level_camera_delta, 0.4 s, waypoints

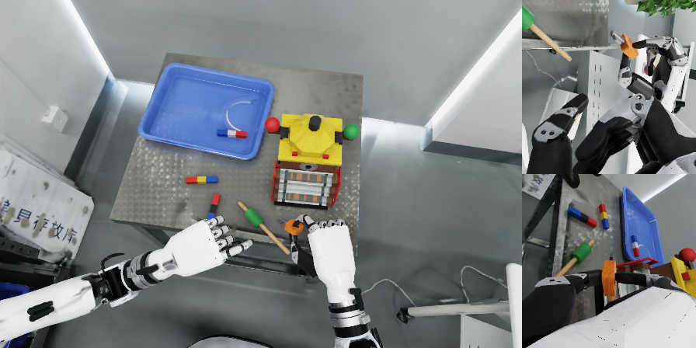R 60 658 173, -61 48 63, 16 -69 70, 11, tips -5 121 208, -5 149 201, -15 117 145, -33 120 143, -51 125 142. L -35 637 140, 84 53 -6, 53 -84 -7, 40, tips 86 95 177, 88 164 183, 74 120 126, 90 120 117, 107 125 111. Camera 799, 0 91 41, 100 0 0

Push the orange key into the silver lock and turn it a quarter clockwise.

R509496506523494445489t500500500 L500500500500500500507t500500500i500500500
